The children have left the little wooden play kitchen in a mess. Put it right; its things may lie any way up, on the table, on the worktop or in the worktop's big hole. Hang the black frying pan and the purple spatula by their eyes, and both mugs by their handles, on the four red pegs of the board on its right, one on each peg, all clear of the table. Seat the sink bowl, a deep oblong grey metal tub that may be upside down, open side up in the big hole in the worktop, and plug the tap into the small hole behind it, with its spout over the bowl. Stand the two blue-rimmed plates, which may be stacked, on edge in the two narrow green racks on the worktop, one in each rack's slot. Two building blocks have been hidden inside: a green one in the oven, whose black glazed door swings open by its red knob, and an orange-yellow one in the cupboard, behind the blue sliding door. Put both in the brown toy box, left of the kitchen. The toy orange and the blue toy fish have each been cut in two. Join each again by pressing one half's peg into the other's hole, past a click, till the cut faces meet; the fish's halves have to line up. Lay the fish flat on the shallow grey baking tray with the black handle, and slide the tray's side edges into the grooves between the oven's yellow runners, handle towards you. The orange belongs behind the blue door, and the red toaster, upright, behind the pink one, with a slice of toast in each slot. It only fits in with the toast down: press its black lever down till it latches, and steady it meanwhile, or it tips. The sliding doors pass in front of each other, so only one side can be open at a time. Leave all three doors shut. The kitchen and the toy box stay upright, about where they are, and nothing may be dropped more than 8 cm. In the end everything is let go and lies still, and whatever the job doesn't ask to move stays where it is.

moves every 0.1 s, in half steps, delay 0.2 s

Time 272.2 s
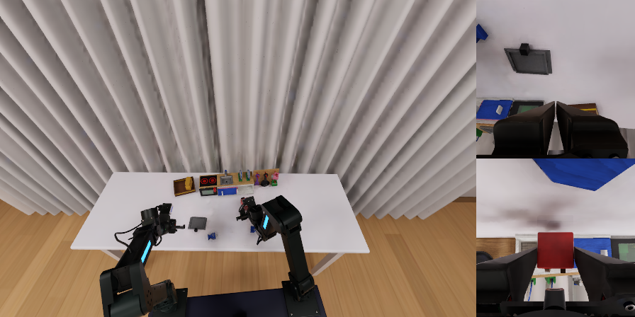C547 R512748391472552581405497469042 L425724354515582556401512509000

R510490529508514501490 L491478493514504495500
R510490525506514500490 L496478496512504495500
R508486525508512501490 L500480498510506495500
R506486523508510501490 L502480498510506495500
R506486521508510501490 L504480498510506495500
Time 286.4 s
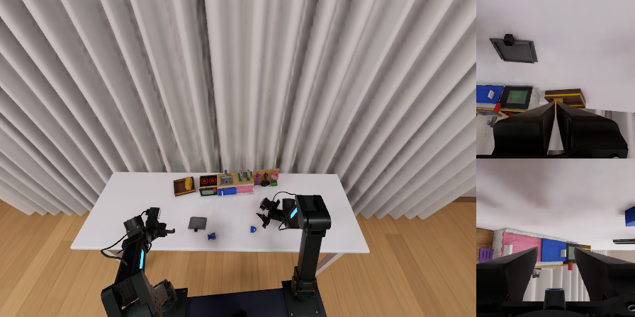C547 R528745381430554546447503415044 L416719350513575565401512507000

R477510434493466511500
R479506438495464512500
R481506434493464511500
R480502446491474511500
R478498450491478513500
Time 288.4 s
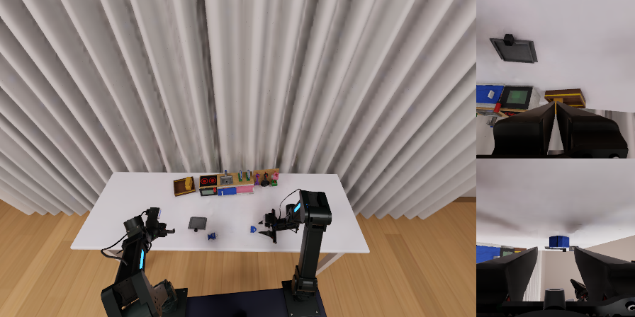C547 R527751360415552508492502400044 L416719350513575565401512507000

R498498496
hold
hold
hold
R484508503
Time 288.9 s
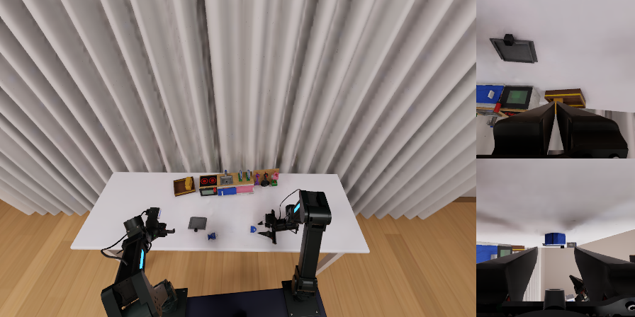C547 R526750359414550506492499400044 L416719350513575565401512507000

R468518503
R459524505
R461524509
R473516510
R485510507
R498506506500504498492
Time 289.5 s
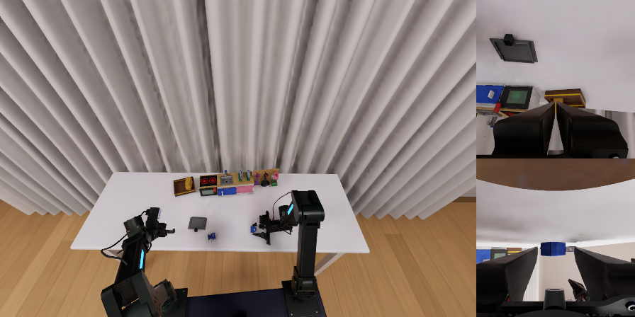C547 R519754359414550505494499400044 L416719350513575565401512507000

R500504504500502498492
R502504502500502498475
R502504502500502498479
R502504502500502498488
R502504502500502498488
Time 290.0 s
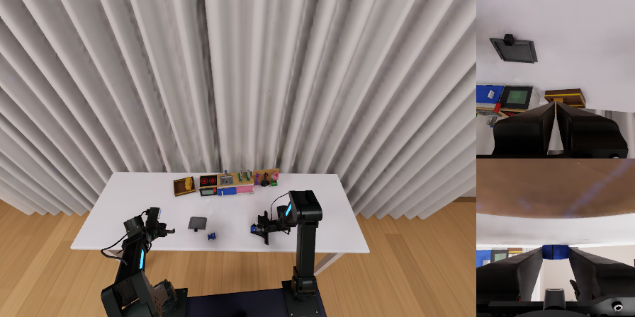C547 R517755359413550506493500400030 L416719350513575565401512507000

R502486502500500498488
R502468502
R500456500
R500454498
R500474496
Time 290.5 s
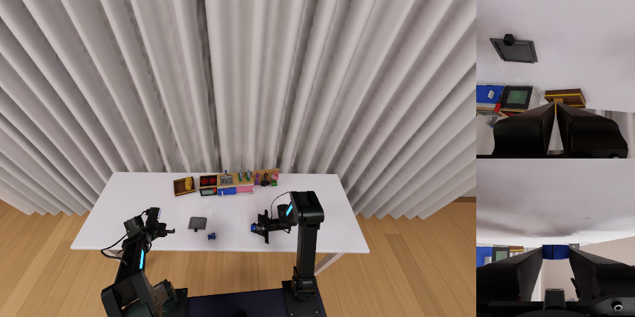C547 R517751360414550507492500400030 L416719350513575565401512507000

R500490496
hold
hold
hold
hold
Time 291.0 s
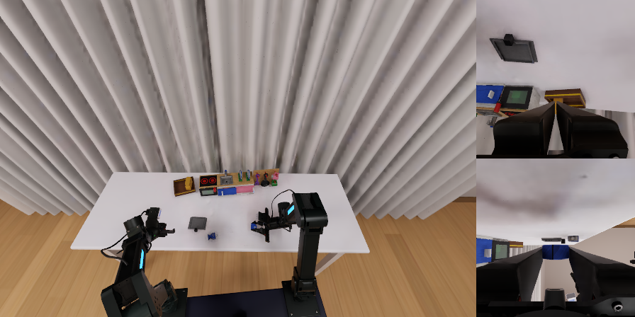C547 R517746360414550507492499400030 L416719350513575565401512507000

R470502496502494498490
R441506491500488498490
R427506490500486500490
R428506492500488500490
R428506492500488500490
R428506492500488500490
R429506490500488500490
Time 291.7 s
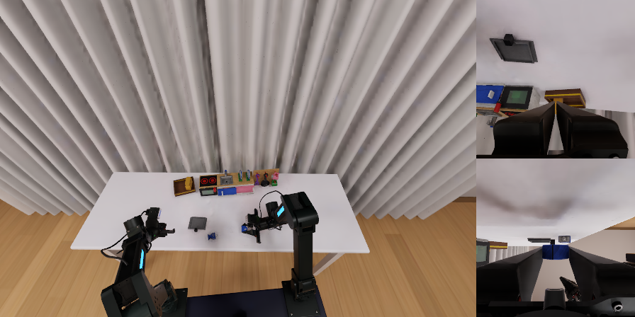C547 R503748356414551497503500400030 L416719350513575565401512507000

R428506492500488500490
R434506493500490500490
R458504497
R466504497500496500490
R466504499500494500490
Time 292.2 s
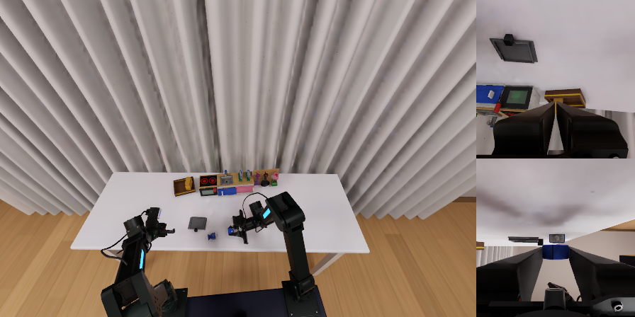C547 R487749354415551488514500401030 L416719350513575565401512507000

R464504497500494500490
R472504498500496500490
R478504498500496500490
R482504501
R484504501
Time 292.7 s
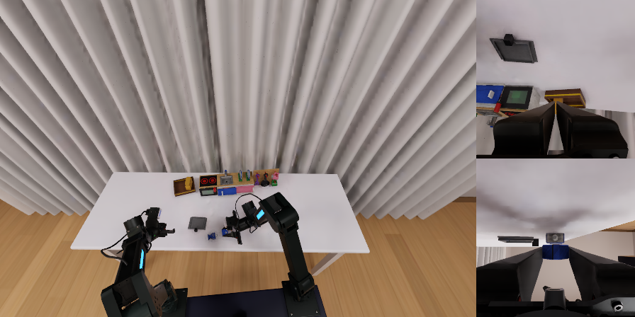C547 R480749352415551484519500402030 L416719350513575565401512507000

R486504501500498498490
R484502501
R486502499500498500490
R492504499
R496502504
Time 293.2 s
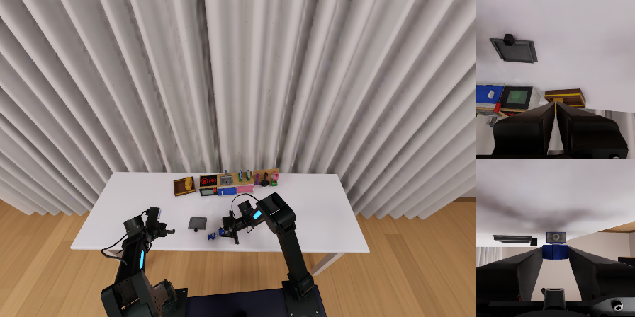C547 R476750352416551482521500402030 L416719350513575565401512507000

hold
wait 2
R498510502
R496518502
R498518500
R496514500
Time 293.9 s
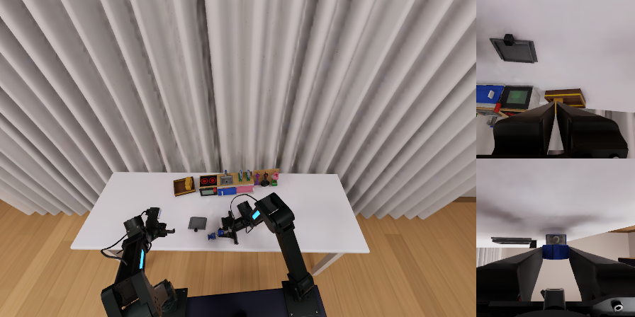C547 R475751352416551482521499402030 L416719350513575565401512507000

R494512502
R494512500
R490508499
R486504499
R490502501
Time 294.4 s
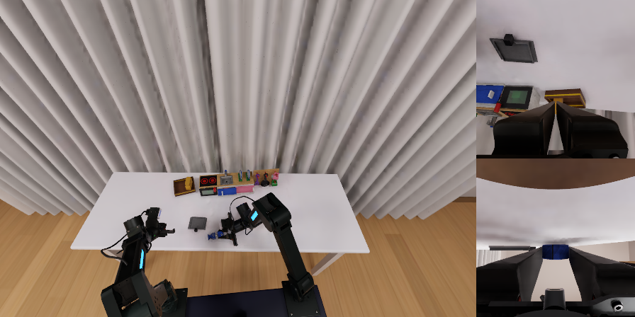C547 R474754352416551481521499402030 L416719350513575565401512507000

R496500502
hold
hold
R502502502502500500514 L518508501494498502540
R502502502502500500514 L534516501488496501540
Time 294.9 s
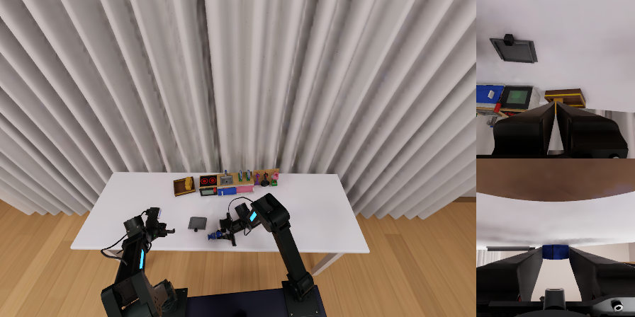C547 R473755351416551481521499402030 L416719350513575565401512507000

R500502502500500500511 L540524499484494501540
L538526497482490503540
R516492505 L538528497480490502540
R530484506 L538528497480490502525
R536478507 L538526497482490501509
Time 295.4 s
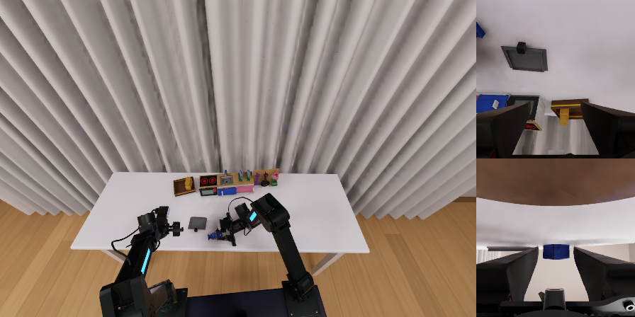C547 R473755351416551481521499402042 L425723351511581558401511504065

R534474505 L538522501484490503500
R546472502498510500500 L534522501484490503500
R562468505498522498500 L532520501484490503500
R550474508498522498500 L520516500488490501500
R549476514500522498500 L520514500490492503500
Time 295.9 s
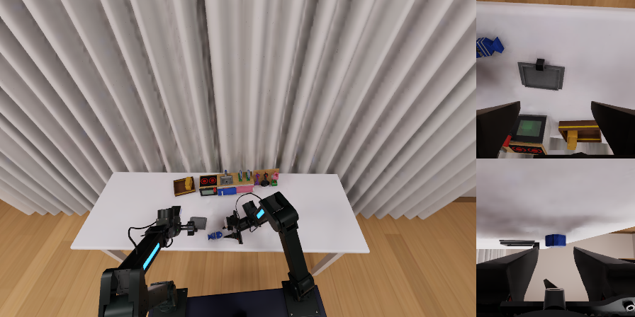C547 R483750353416552486516499401042 L435728351509588547401511499081

R559474511498524496500 L522514498488492503500
R563472513498526496500 L524514498488494503500
R565474513498524496500 L522516498488492503500
R567476509498524496500 L522516500488494503500
R570474508498524496500 L522516500488494503500
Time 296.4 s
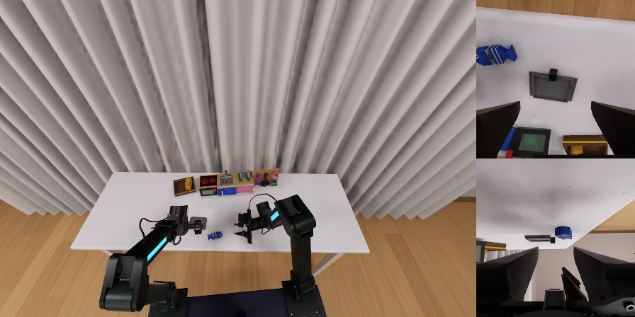C547 R497744356416555502496498400042 L442732351507592538401510494081

R570474508498522496500 L522516498488494503500
R570474508498522496500 L524516498488492503500
R570476506498520496500 L524516498488492505500
R570476506498520496500 L522516498490492505500
R572476506498520496500 L522516498488494505500
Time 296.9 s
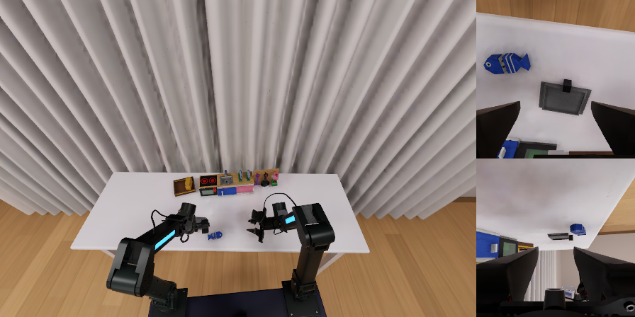C547 R512738358419557516478497402042 L448735351506595530401509491081

R570476504498518496500 L522516498488494505500
R570476504496518496500 L522516498488494505500
R570476504496518496500 L522516496488494505500
R570476504498518496500 L520516498488494505500
R570476504498518496500 L520516498488494505500
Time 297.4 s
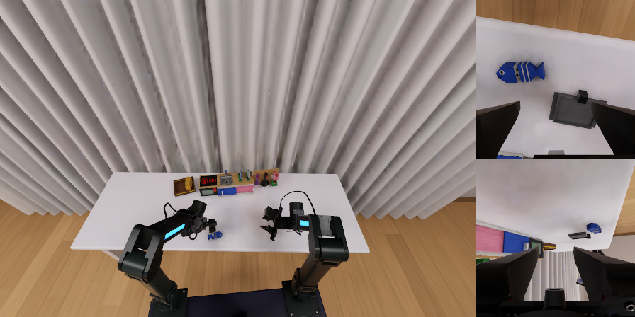C547 R531732360426560530460497408042 L456739351504598521401507487081

R570474504498520496500 L520518496488494505500
R568474503498518496500 L522516496488494505500
R568474503498518496500 L522516496488494505500
R570474504498518496500 L522516496488494505500
R564474503498518496500 L521516494488494503500
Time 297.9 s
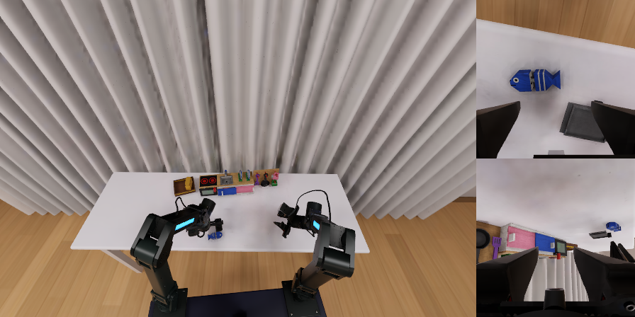C547 R548727362434563542445497417042 L463742352503599512402505483081

R540482501500512496500 L511512493492496503500
R532484501500510498500 L509510493492496503500
R532486503500510498500 L508510495492498503500
R532484503500508498500 L508510495492498503500
R526486502500506498500 L504508494494498504500
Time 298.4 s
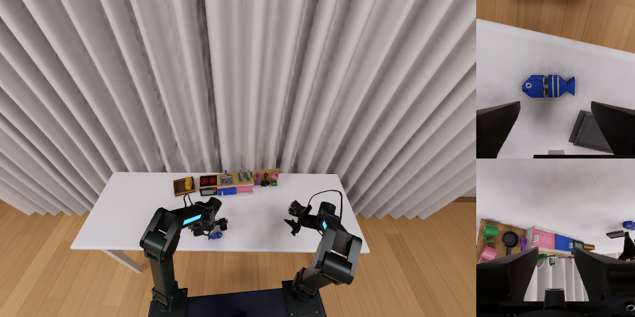C547 R560723362442565549435498424042 L468745352502600506402503480081

R520488502500506500500 L502506494494498504500
R516490501500506500500 L502506494496498504500
R516490501 L500508494496498504500
R516490501500504498500 L500508494496498504500
R514490501500504498500 L500506494496498504500
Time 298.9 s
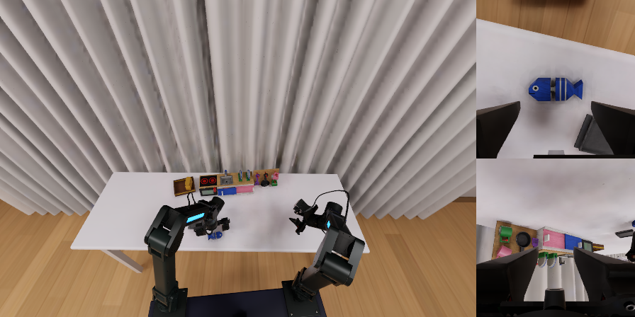C547 R566721363445566552430499428042 L470746352502600502402503479081

R512492501 L500506494496500504500
R508492501 L498504494496500504500
R502494500 L496504494
R500496500 L494504494
R500496500 L494504494
